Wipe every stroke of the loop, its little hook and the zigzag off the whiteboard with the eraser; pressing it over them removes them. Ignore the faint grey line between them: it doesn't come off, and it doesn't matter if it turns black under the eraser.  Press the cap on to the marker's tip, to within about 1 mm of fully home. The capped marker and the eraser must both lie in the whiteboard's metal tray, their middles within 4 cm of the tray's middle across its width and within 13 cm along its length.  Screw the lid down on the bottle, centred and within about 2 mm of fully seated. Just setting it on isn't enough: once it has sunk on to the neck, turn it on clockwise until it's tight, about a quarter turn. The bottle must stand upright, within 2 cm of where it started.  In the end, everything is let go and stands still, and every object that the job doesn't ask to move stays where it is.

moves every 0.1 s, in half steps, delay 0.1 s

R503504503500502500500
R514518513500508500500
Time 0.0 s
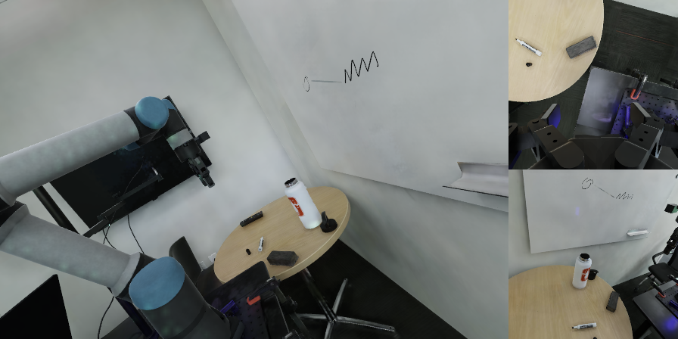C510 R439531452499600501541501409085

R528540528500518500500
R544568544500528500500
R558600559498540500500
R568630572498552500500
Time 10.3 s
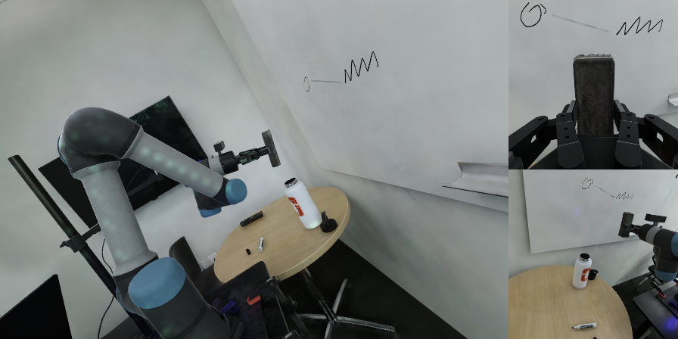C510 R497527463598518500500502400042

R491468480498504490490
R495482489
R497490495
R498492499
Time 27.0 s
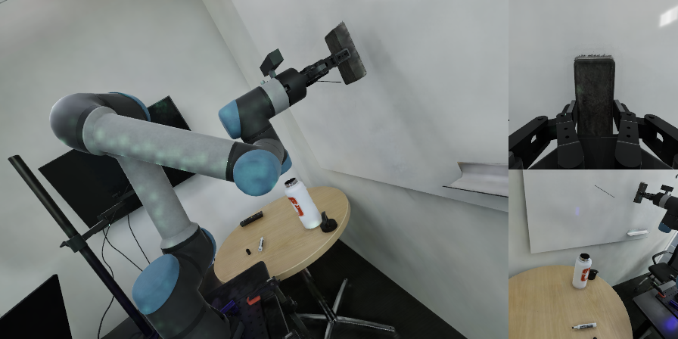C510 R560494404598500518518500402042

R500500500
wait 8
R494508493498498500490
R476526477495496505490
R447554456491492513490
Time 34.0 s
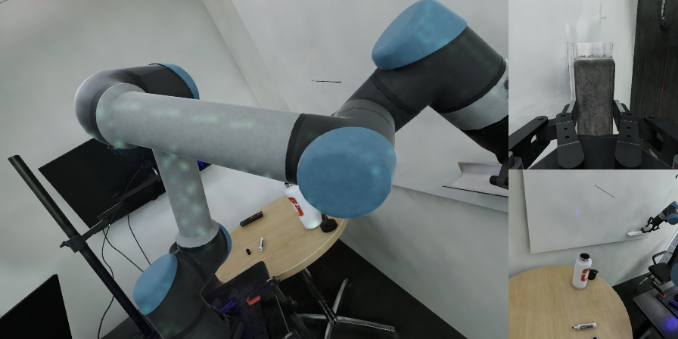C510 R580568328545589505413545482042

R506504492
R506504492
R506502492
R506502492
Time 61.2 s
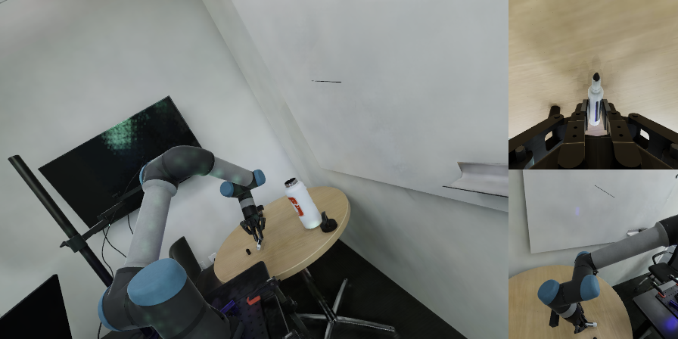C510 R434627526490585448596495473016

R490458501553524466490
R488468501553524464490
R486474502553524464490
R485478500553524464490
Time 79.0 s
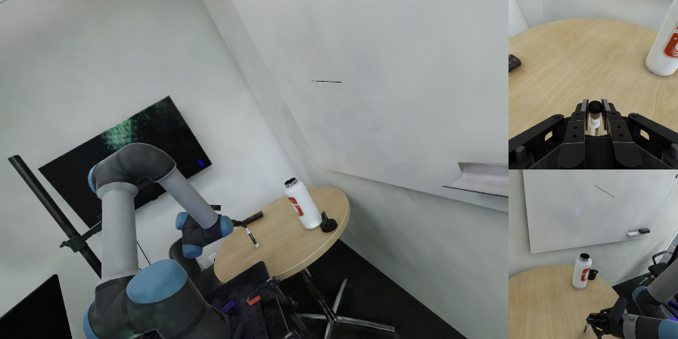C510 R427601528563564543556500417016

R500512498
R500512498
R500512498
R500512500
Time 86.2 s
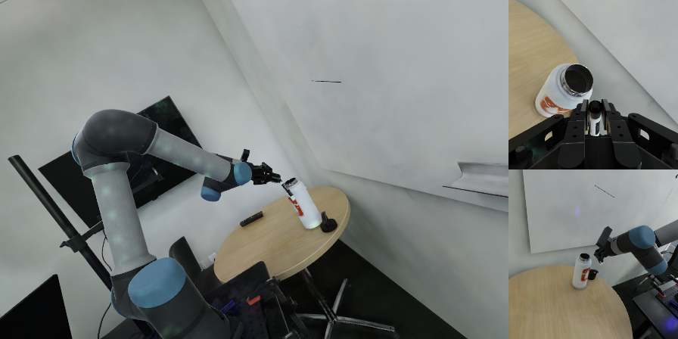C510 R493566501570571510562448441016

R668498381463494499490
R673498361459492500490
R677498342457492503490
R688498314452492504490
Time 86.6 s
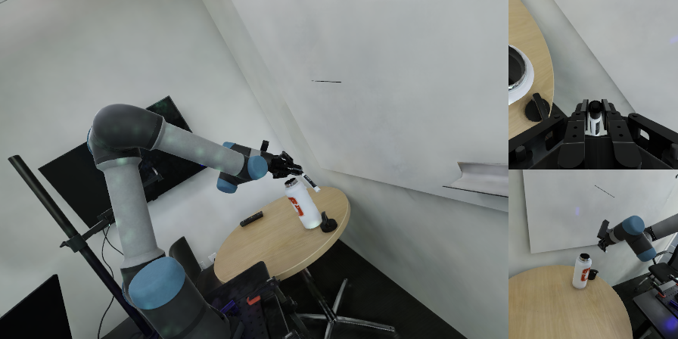C510 R516566486570571500563438453016

R647500347462494504490
R649500330460494506490
R645500315459492508490
R650498287455492511490
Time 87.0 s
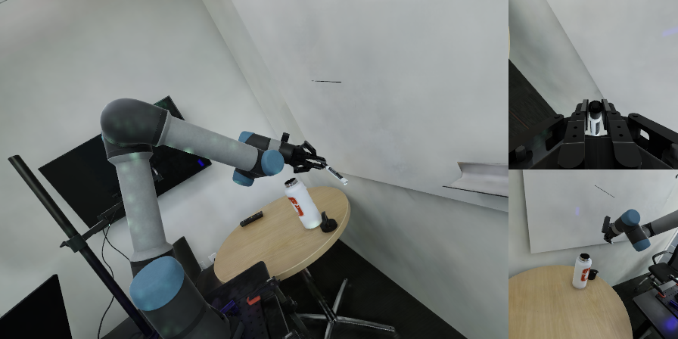C510 R536565466569571489565432467016

R617500328465492509490
R611498313464492511490
R605498302464492513490
R604498282461492516490
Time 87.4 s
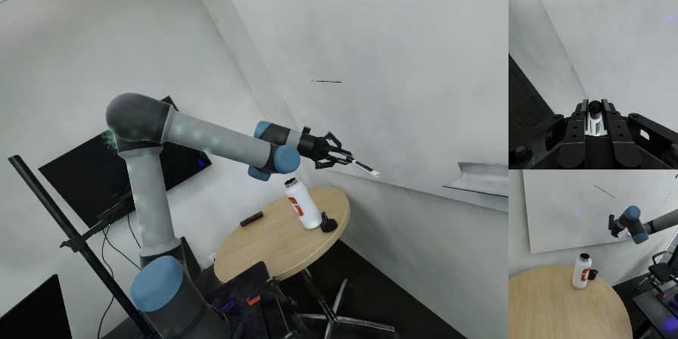C510 R551565444567571479569430480016

R600498266459492517490
R590498262461492518490
R577500268463492518490
R564500280466494519490
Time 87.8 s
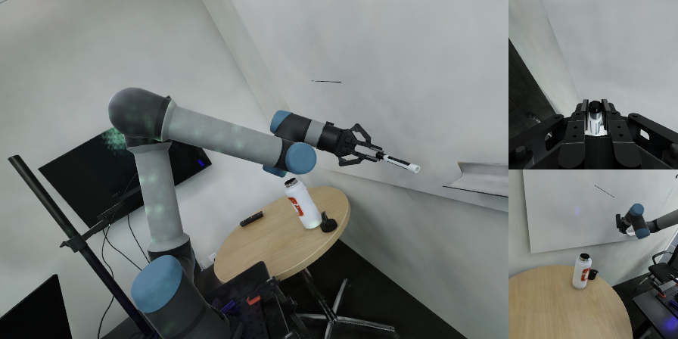C510 R564565417563571470574433494016

R549500296470494518490
R538500315473494517490
R527498336477496516490
R520500361481496513490
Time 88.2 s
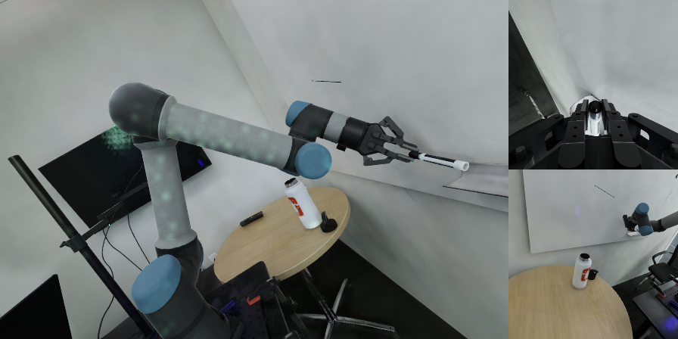C510 R570564392559571462578438505016

R513500389484496510490
R509500421490498509490
R506500449493498506490
R503502470
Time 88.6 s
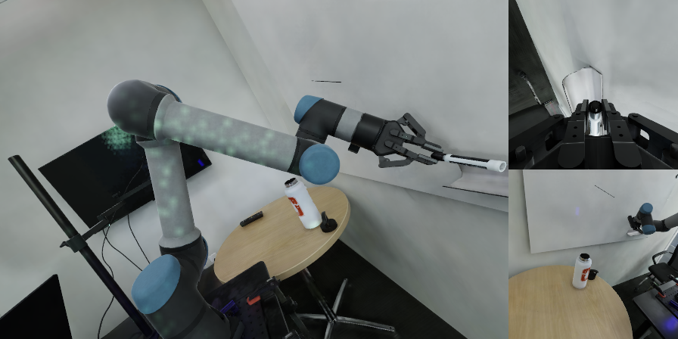C510 R572564378556571458581442510016

R500502484
R500504492
R499502496
R499502496
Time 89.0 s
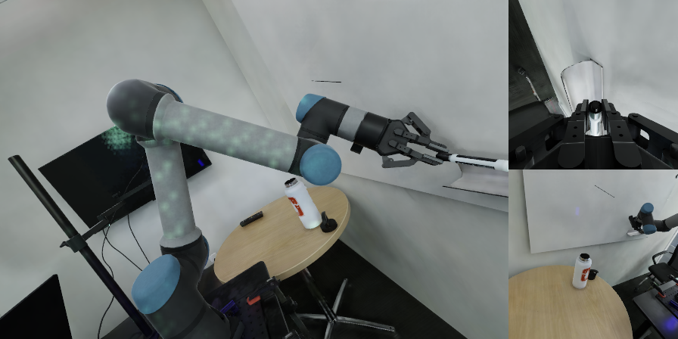C510 R573564376556571457582443511016

hold
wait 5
R506510499
R512520497
R517530496
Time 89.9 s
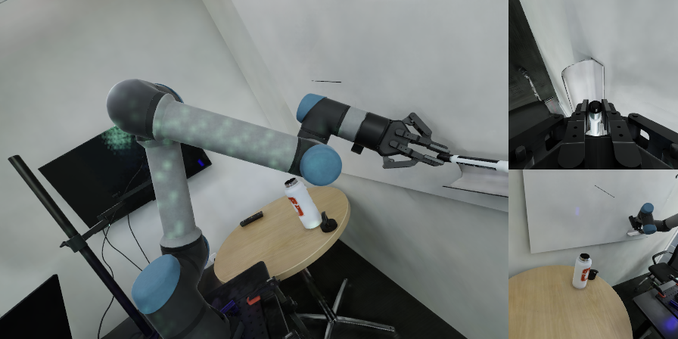C510 R573565375555572457582444511016

R523536494
R525538492
R527540491
R527538491
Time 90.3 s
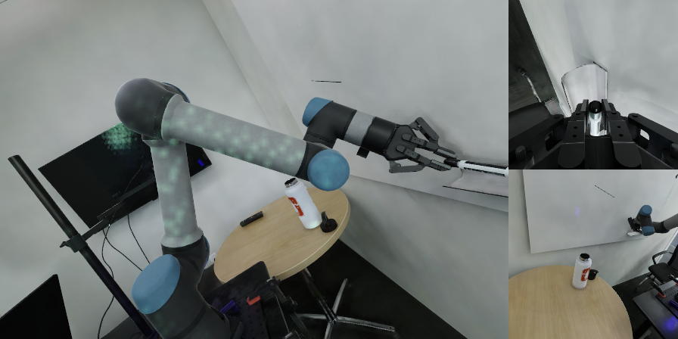C510 R575569374555572457582444511016

R521534495
R516530496
R510522498
R506518499
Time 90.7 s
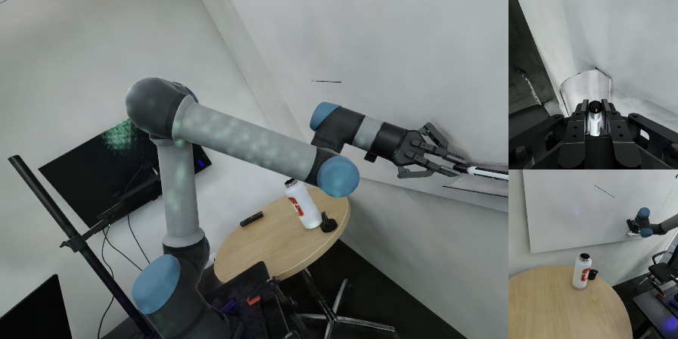C510 R577574374555572457582444511016

R504510499
R502506500
hold
hold
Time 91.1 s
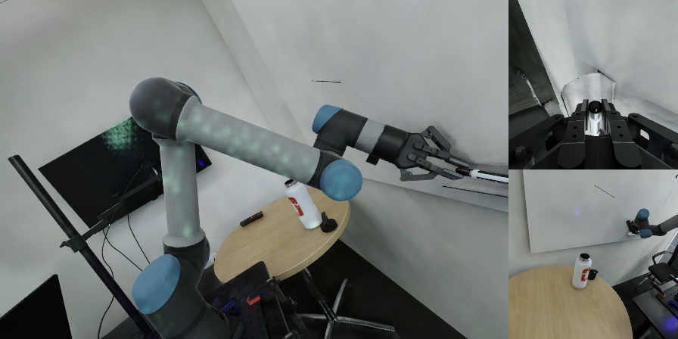C510 R577575373555572457582444511016

R502500500500500498514
R500500500500500498512
R500500500500500500512
R500500500500500500512
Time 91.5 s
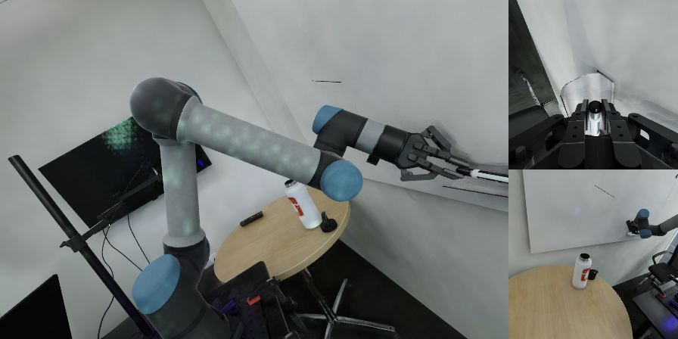C510 R578575373555571457582443511019

R500502500500500500507
hold
hold
hold
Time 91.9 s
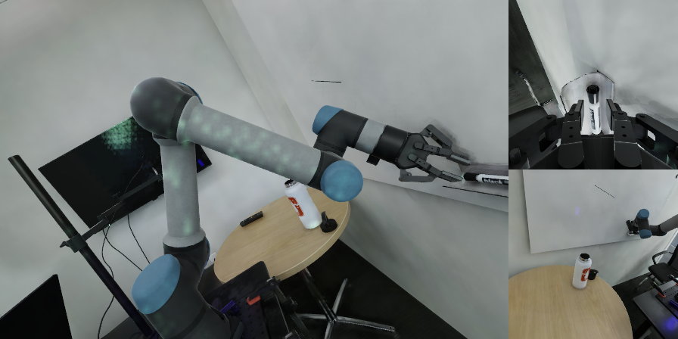C510 R578575373556571457582443511028

hold
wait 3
R476458502500500500506
R454418505500500500506
R432378507500500500532
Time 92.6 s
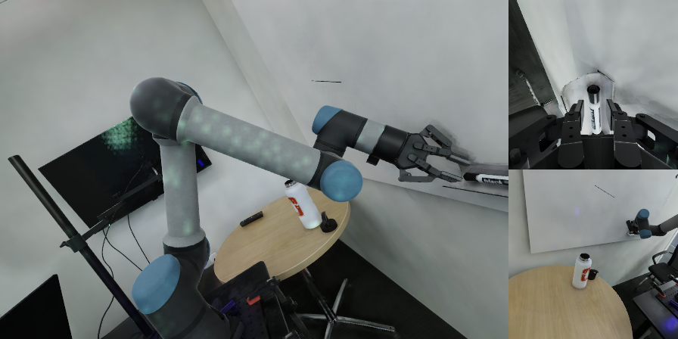C510 R577574373555571457582443511028

R418352509500500500532
R410340510500500500540
R428374508500500500540
R426372510500500500538
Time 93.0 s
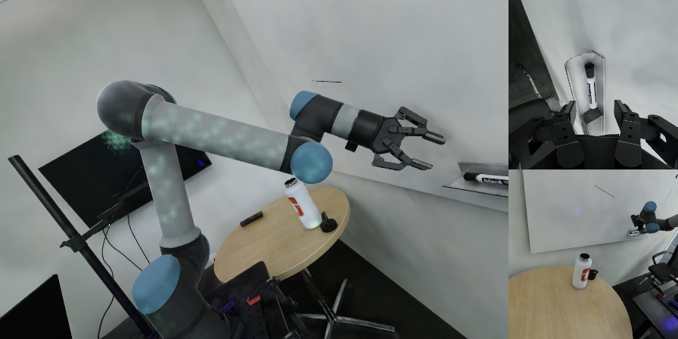C510 R568559374555571457582444511053

R446408507500500500525
R463434507500500500514
R479460505500500500511
R489478505
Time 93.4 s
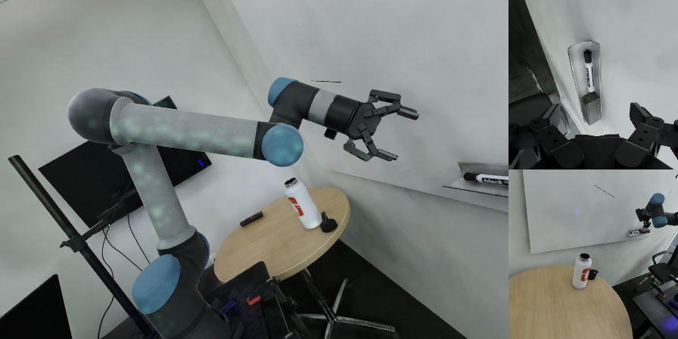C510 R562547375555572457582444511084

R495488503
R497492503
R499494502
R499496502
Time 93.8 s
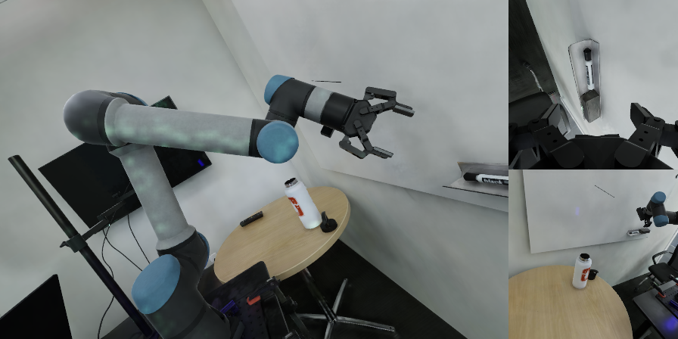C510 R561545375555572457582444511085

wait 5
R500504502
R502508510499494502500
R505516521496488507500
R508526539493478514500
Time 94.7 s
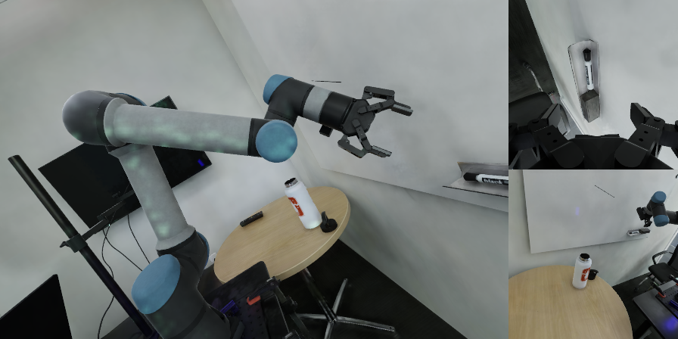C510 R560545376555572457582444512085

R508536558488468519500
R511546576486458526500
R511554592483448531500
R509564607480438536500
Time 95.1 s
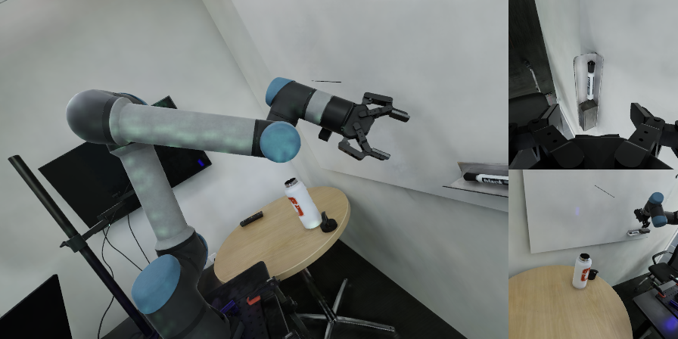C510 R561549382555574461584451524085

R506572622477430539500
R501580636475422541500
R497586649474414544500
R491592659473408546500
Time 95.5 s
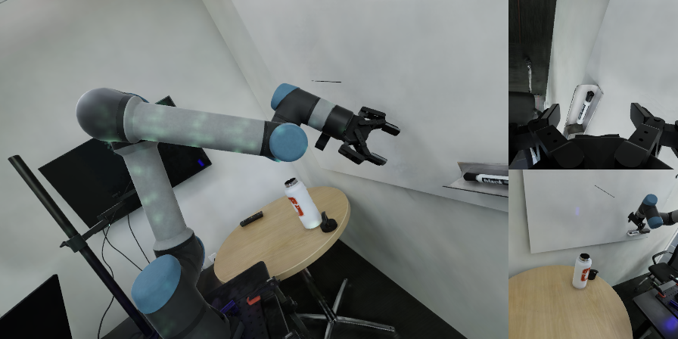C510 R562557396552579469580467551085

R483596667473402546500
R472600674471396547500
R463604679471392547500
R451606682473388546500
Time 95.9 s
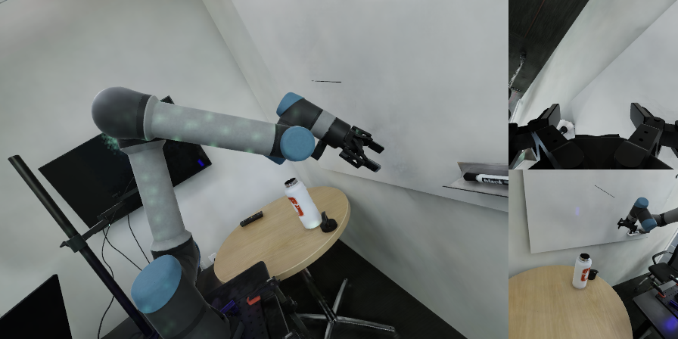C510 R559568415547586479557489581085

R441608684472384544500
R431608683474382544500
R422608681475382541500
R414606674477382539500
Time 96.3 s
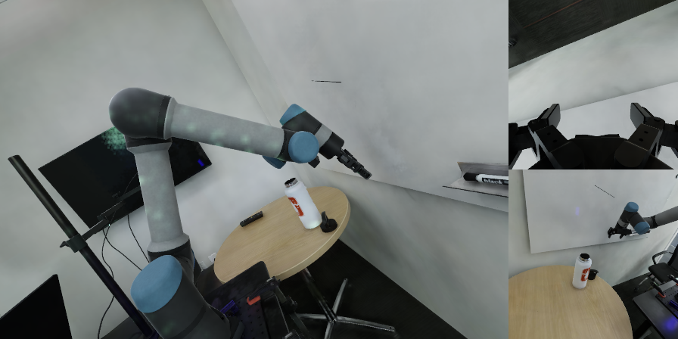C510 R553581437537592489513507599085

R406604668479384538500
R401600661482384535500
R396596652484388535500
R394592642487392532500
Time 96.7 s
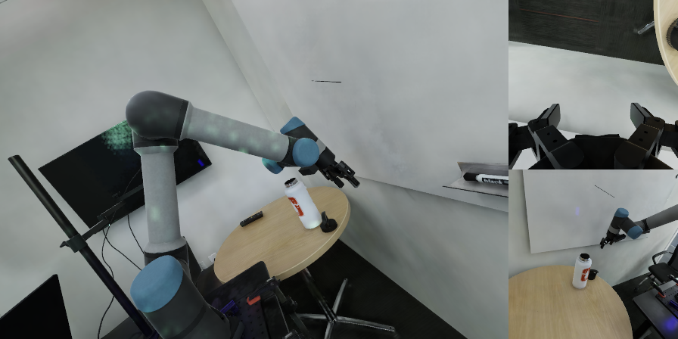C510 R542594458525597495463514592085

R393586632489396532500
R394580620491402529500
R398574609492410527500
R405566596494418524500
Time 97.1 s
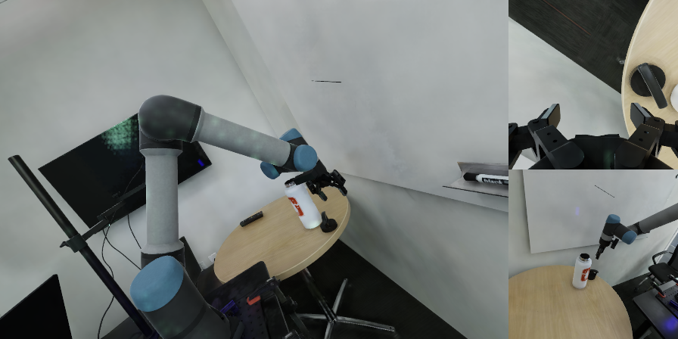C510 R529604474514599499426511567085

R412560584495426522500
R421552572496436517500
R432544558498446515500
R445534545499458513500
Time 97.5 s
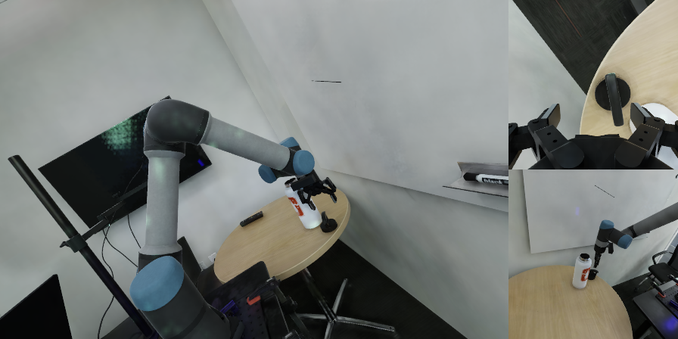C510 R518611484504600500408504540085

R461526533500470508500
R476516520501480506500
R487510514501488504500
R496506507500494502500
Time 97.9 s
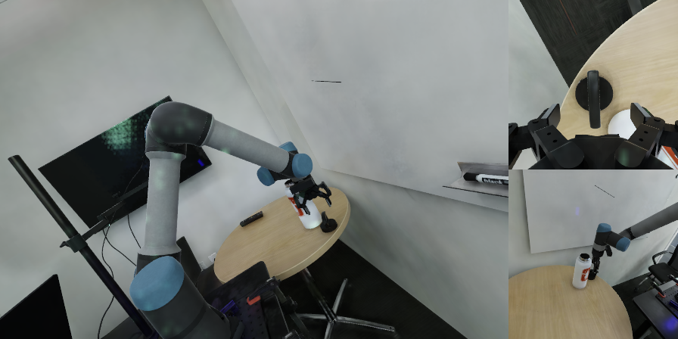C510 R512614489501600500404501526085

R499504504
R501504504
hold
hold
hold
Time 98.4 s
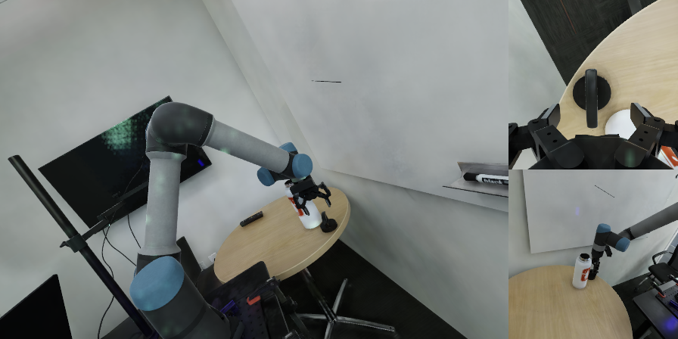C510 R512615489500600500403500524085

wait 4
R501510498
R501522498
R503534497
R505542497
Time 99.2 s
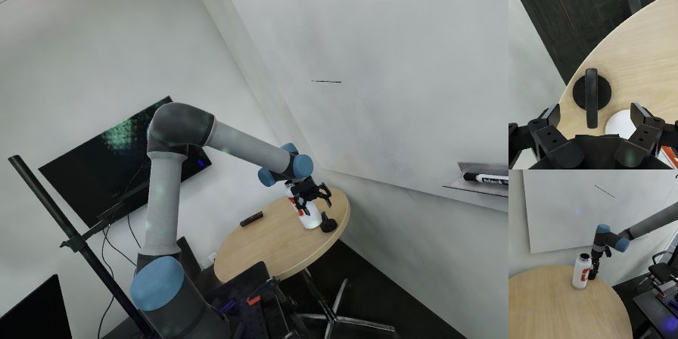C510 R512616489500600500403500524085

R505548495
R505544495
R505544495
R503546495
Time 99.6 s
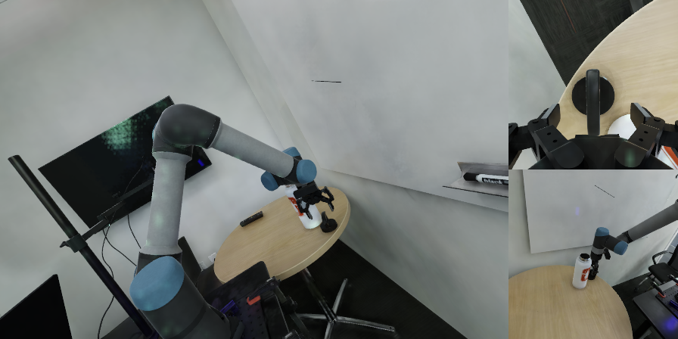C510 R512621489500600500403500524085

R503548495
R501550496
R501550496
R501546496
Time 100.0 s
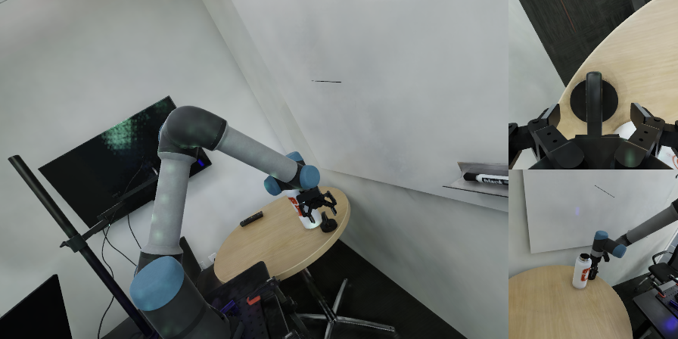C510 R513627489500600500403500524085

R501540496
R501536496
R501528496
R501522498
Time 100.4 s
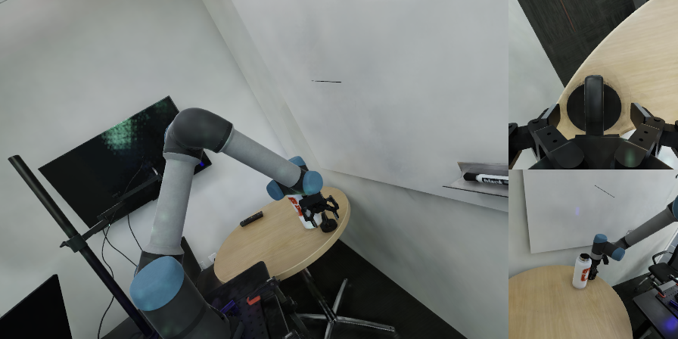C510 R512632489500600500403500524085

R501514498
R503508497
R503504497
R503502497
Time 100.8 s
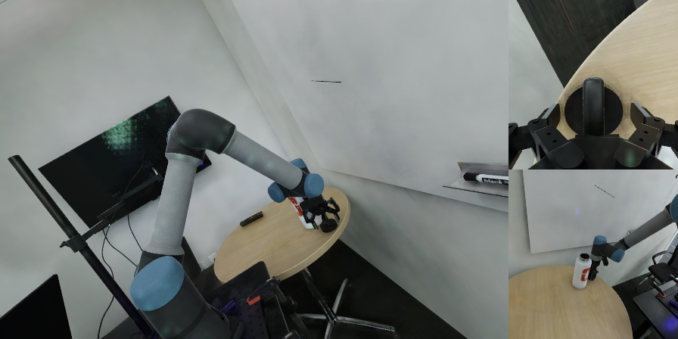C510 R512634489500600500403500524085

R503500497500502500460
R502500500500502500460
R502500500500500500460
hold
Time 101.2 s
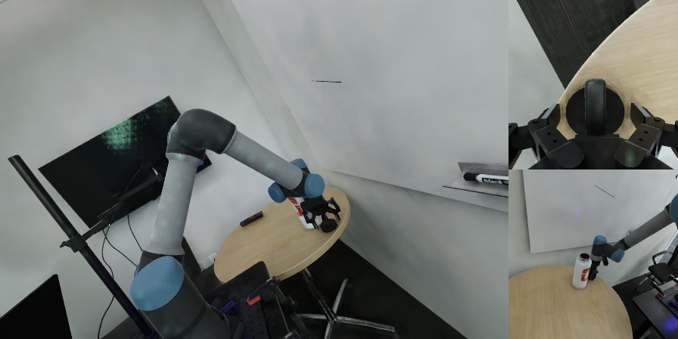C510 R513634489500600500403500525078

R500500500500500500460
R500500500500500500460
R500500500500500500460
R500500500500500500460
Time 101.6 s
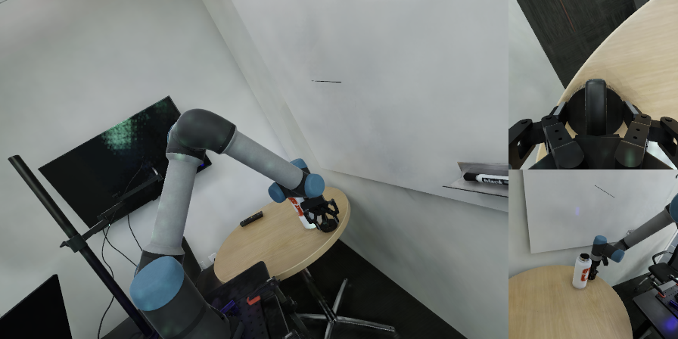C510 R513634489500600500403500525065

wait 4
R504454491
R508410482
R512366474
R513338468
R508338475500508500490
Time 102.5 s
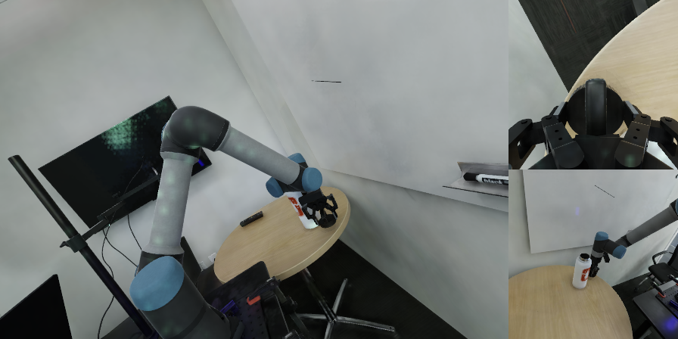C510 R514626487500600500403500525065

R502346483500518500490
R497368495500532500490
R495386503500546500490
R493402512500554500490
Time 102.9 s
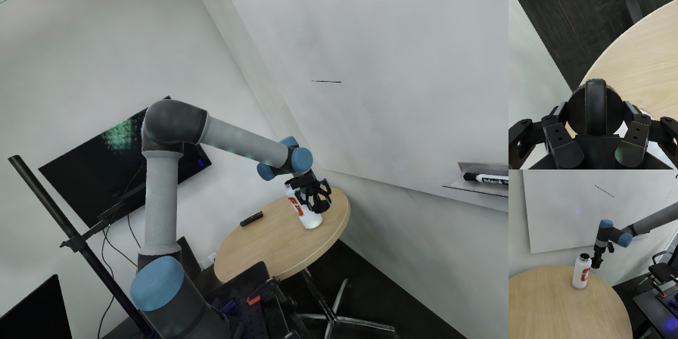C510 R515608485500600500405500531065

R490410519500560500490
R487416524500562500490
R486418526500564500490
R487418528500564500490
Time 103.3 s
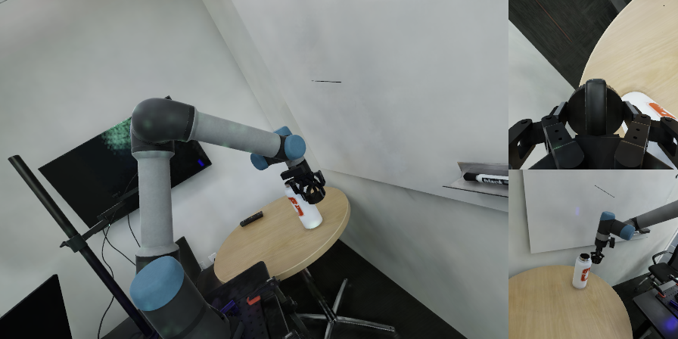C510 R514597486499600500415500553065

R485418529500564500490
R485418529500564498490
R485418529500564498490
R485418529500564498490
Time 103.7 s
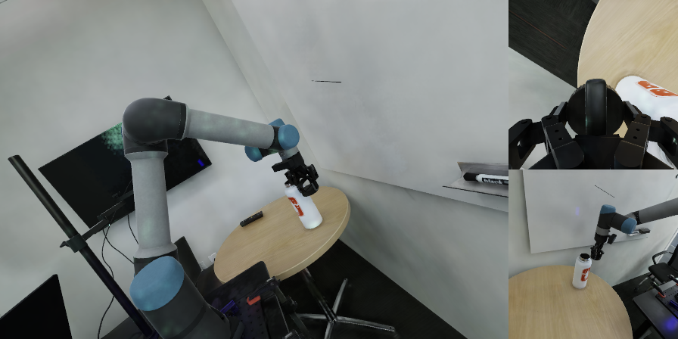C510 R513589490499600500433500574065

R485418529500564500490
R485420529502564500490
R485420529502564500490
R487436524502548500490
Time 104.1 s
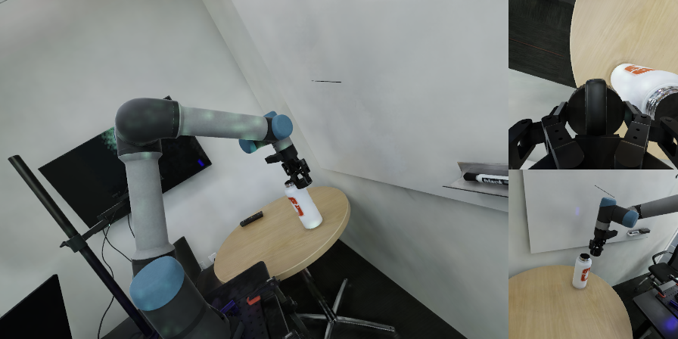C510 R511580493499600500455500590065

R490454517500532500490
R493470512500518500490
R494482508500508498490
R495488505
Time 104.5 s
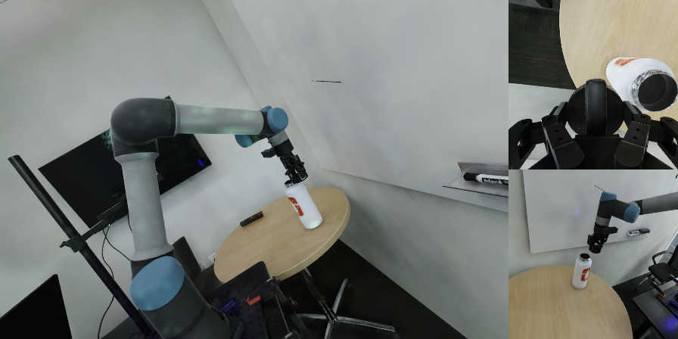C510 R510574495499600500471500596065

R495490503
R497492503
R498494500
hold
